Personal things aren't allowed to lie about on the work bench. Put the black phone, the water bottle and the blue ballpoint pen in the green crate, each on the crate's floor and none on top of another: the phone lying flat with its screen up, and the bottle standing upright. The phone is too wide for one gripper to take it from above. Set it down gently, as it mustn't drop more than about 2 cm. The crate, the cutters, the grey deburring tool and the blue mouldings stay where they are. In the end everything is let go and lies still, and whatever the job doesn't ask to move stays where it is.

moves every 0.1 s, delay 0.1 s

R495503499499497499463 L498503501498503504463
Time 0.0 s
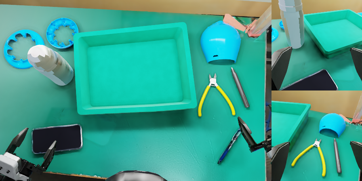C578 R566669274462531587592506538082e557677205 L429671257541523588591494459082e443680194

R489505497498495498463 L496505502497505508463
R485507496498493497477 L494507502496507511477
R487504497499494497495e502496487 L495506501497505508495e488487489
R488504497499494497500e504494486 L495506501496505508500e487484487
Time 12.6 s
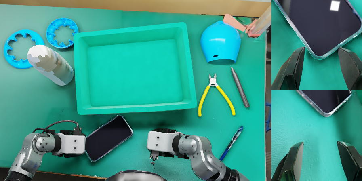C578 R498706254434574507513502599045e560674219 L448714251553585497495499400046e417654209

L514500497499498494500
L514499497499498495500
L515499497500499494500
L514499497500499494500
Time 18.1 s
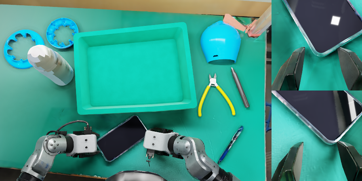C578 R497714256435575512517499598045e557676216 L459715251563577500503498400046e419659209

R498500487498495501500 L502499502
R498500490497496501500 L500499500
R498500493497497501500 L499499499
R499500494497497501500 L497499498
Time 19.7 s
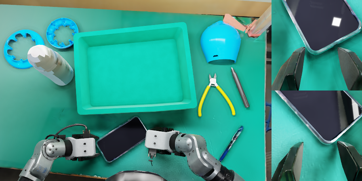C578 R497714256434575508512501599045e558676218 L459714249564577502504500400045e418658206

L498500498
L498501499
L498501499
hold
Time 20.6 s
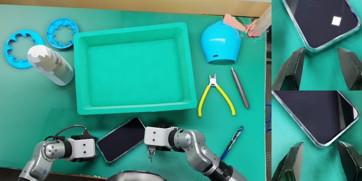C578 R496714258434575505509501600045e557675221 L458715248563577503506499400045e418657206

R492502502 L509500502
R491501498 L512500501
R492501498 L512500501
R494501497 L509500500
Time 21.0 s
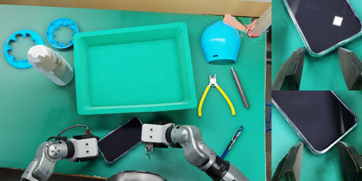C578 R494714260433575503507502600045e556676223 L460715249562578504508499400045e418658206

R494501496 L508499499
R496495496 L509493499501500497500
R497489496500498500500 L509487499501500497500
R497485496 L510484500501500496500
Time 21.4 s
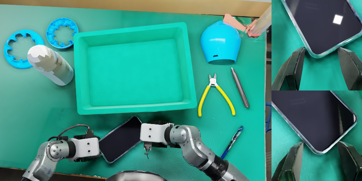C578 R494714259435576504508502600045e555676224 L461714247561579503509497400045e418657206

R497481498501497502500 L508481504502499497500
R497480499501497502500 L509479504502499497500
R497479498501496502500 L508478504502499497500
R497482498501497502500 L508482504502499497500
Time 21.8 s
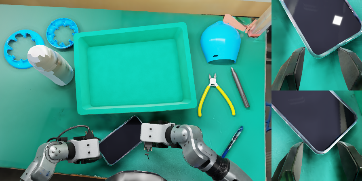C578 R495709260436576503507502600045e556675226 L461710247561579503509497400045e417654205

R497482498500497502500 L508482503502499497500
R497481498500497502500 L508481504503499497500
R497479498500497503500 L508479504503499497500
R498479498500497503500 L508478504503499497500
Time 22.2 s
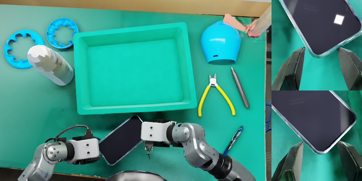C578 R495704260436576503507502600045e557673228 L462704247562579504511497401045e417652205

R497483497500497502500 L508481504502500498500
R497483498501496502500 L508482504502500498500
R498482498500496502500 L508481504502499497500
R498479498500496502500 L508479504502499497500
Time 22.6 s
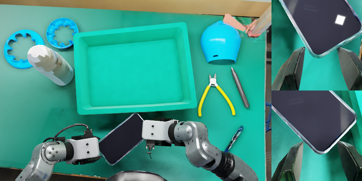C578 R496699261436576503506502600045e557672231 L463699248561579504511497401045e416650205

R498479498500496502500 L508479504502499498500
R498480497500496502500 L508479504503499498500
R497484497500496503500 L507483503503500497500
R497484497500496503500 L507483503503500497500
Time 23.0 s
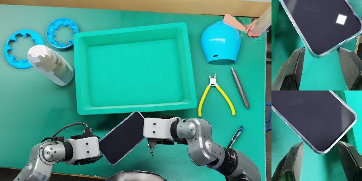C578 R497693262435576503505501600045e557669234 L464693248561579506513497401045e416649205

R497483497500496502500 L507482503502500497500
R497486497500496502500 L507486503502500498500e499494503
R496492496500496502500 L506492503502500498500e499494502
R496495495500496502500 L505495502502500497500
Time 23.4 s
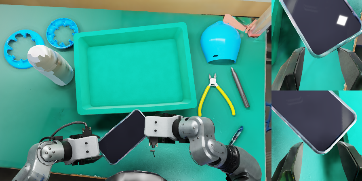C578 R497690262435576502505502600045e558668236 L465690248561579505513496401045e416648206

R496496496501496502500 L505495504503500497500
R495496496501496502500 L504495504503500497500
R495496496501496502500 L504496504503500497500
R495497496500496502500 L504496503503500498500
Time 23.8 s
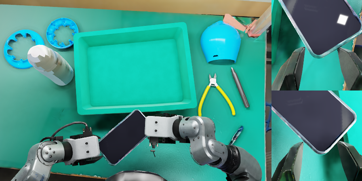C578 R497690262435576502505502600045e558668236 L465689248561579505514496401045e416647206

R495497496500497502500 L504496503503500498500
R495497496500497502500 L504497503503500498500
R495497495500497501500 L504497503503500498500
R495497495500496501500 L504497503503500498500
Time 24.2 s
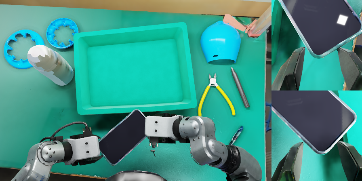C578 R498689263435576502505501600045e558668236 L465689248561579506514497401045e416647206

R495497495500496502500 L504497503502500497500
R495498495500496502500 L504497503502500497500
R495498495500496502500 L504497503502500498500
R495498495499496502500 L504497502502500498500
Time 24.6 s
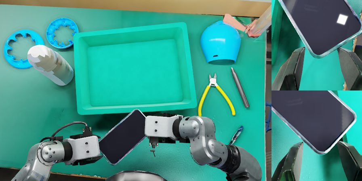C578 R498689263435576503505501600045e558668236 L465689248561579506514497401045e416647206

R495498495499496502500 L504497502502500498500
R495498495499496502500 L504497502502501498500
R495498494499497502500 L504497502502501498500
R495498494499497502500 L503497502503501498500
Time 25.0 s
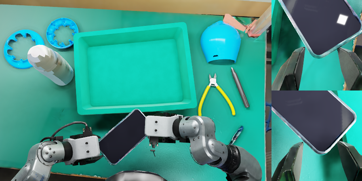C578 R498689263435576502505501600045e558668237 L465689249561579506514497401046e415646208

R497498499499497500500 L504497508502502499500
R498498504499498499500 L505497514502502500500
R499498508499499499500 L506497518501502501500
R499499507498499499500 L506499517500502501500
R498499507499499498500 L506499517500502501500
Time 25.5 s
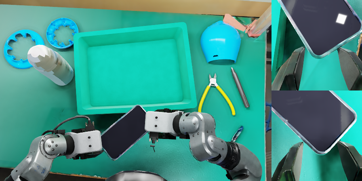C578 R499689267437578504508501600045e557666239 L466689253558581504510498401046e415642214

R498498508499499498500 L506499518501501501500
R499499508498499498500 L506499518501501500500
R499499509498499498500 L507499518501501500500e504498520
R498499508498499498500 L506501517499500499500e502520518
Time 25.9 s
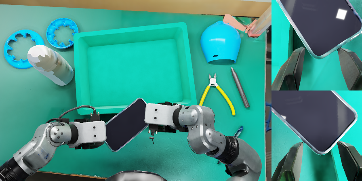C578 R500689272441580507512500599045e556664242 L467687260554584503505500400046e416637223

R497499507498498498500 L505506514498500501500
R496498507499497499500 L503505515499501503500
R495496506499497500500 L502502515500502503500
R495496507500498500500e498491509 L502501516501502503500
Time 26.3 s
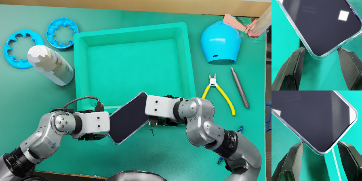C578 R501690275444583507514501599046e556662244 L468688264553585500505497400046e417643229

R495496508500498499500e497490510 L503500518502502503500
R496497510499499499500 L504499520502502503500
R496497510499499499500 L504499521502502503500
R496497510499499499500 L504499521502502503500
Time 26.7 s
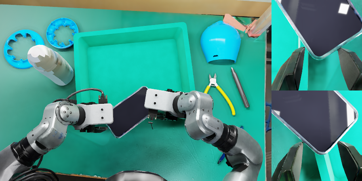C578 R503690280448585508517501599046e555659247 L469689269549587497501496400046e420646236

R496496511499499499500 L504499521502503503500
R496496511499499499500 L504499521502503503500
R496496509 L504498519503502502500
R496496509500499499500 L504498519503502502500
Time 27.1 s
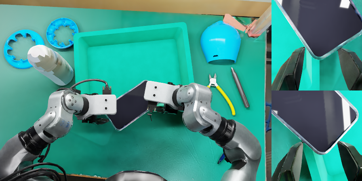C578 R503690284451587508519502598046e554657249 L470689274545589495499495400046e423648241

R496496511500500499500 L505497521504503502500
R497496513500500498500 L506496523504503503500
R498496513499500498500 L506496523504503503500
R497496513499500498500 L506496523504503503500
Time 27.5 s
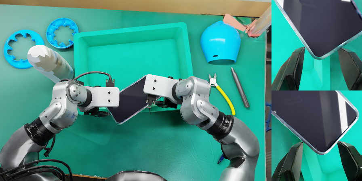C578 R504690289455589509522502598046e551654251 L470690280541591493496494400046e427648246

R497496513500500498500 L505496523504503503500
R497496513500500498500 L506495523504503502500
R497495511e494488507 L506495521504503502500
R497499511500499499500e493490507 L505498520504503502500
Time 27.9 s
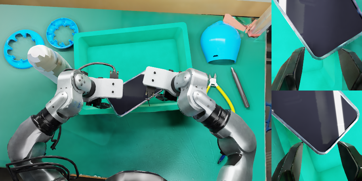C578 R505690294459591509525501597046e549652254 L471690285538592492493494400046e430648250

R495502510499499500500 L505501520504503502500e511493511
R496504512499500499500 L505502521504502501500e512493511
R496503513 L506503520503502501500
R497504514500500499500 L507504519503502500500
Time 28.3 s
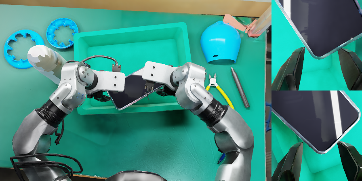C578 R506693296461592508526503597046e547650255 L471692290534594492491495401046e433647253

R497503514501500499500 L507502521504502501500
R497501513502500499500 L507500519504503501500
R497504511 L506502517504502500500
R495507509 L505505514504502499500
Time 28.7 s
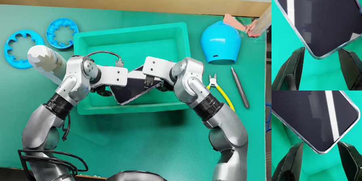C578 R506696300463593508528503596046e543650256 L471696294532594491489494401046e438648256

R495508508 L505506513504501499500
R495508507 L506506512504501499500
R496508507 L506506511504501499500e507498505
R495508506 L506505510504501499500e507497504
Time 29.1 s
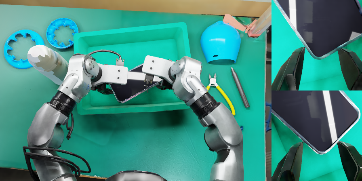C578 R506700302463593508528502596046e541651256 L471700296532594491489495401046e440650257

R496507505 L507503509503501499500
R497506505 L508502509503501499500
R497504505 L508500509503501498500
R497504504 L507500508503501498500
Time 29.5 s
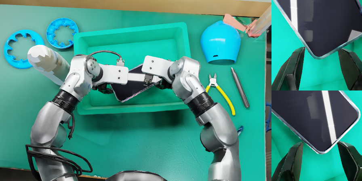C578 R506704303463592508528503596046e539653256 L471704297532595491489495401046e441651257

R496503503 L507500508504501499500
R497503502 L507500507504501499500
R497503502 L507499507503501499500
R496502502 L507499507503501499500
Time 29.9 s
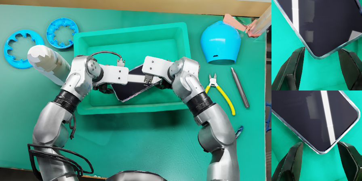C578 R506706304463592508528502596045e538653256 L471707298532594492489495401046e442652257

R496502503 L506499507503501499500
R496502502 L506499507503501499500
R496501502 L507498507503501499500
R496501502 L507498507504501499500
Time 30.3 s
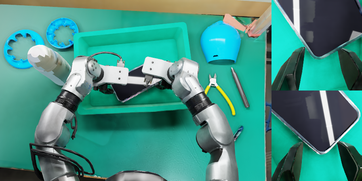C578 R506708304463592508528502596045e537654256 L471708298532594491489495401046e443653257

R496501502 L507498507504501499500
R496502502 L507499506503501499500
R496502502 L507499506503501499500
R497503501 L506500507503501499500
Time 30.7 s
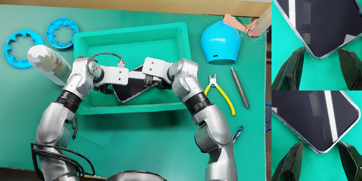C578 R506709304463592509528502596045e536654256 L471710298532594492489495401046e443653257

R496502501 L506500506503501499500
R496501501 L505499506503501500500
R497500500 L507498505503501500500
R496499500 L506497505503501500500
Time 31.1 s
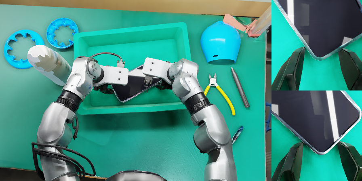C578 R506710304463592509528502596045e536654256 L471710298533594492489495401046e444653258

R496499500 L506497506503501500500
R497499500 L507498505
R497499500 L505497505
R497499500 L505497505
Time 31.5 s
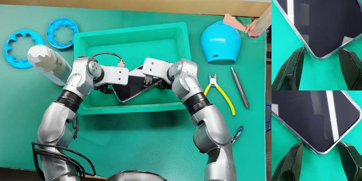C578 R506710304463592509528502596045e536654256 L471710298532594492489495401046e444653258

R497499500 L505497505
R497499500 L505497505
R497499500 L505497505
R497499500 L505497505
R497499500 L505497505
R497499500 L505497505
R502498500500499500511 L500497505503500499510
R507498500500499500511 L495497505503500499510
R510494500500500500506 L494492503502501499506
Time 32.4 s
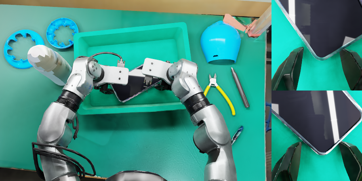C578 R505710304462592508525502597056e536654256 L471710299533594494488498401054e443653257

R514490500 L491486503
R517487501 L490483503
R516491502500504498500 L494485503
R513490502500503498486 L497484502500499499526
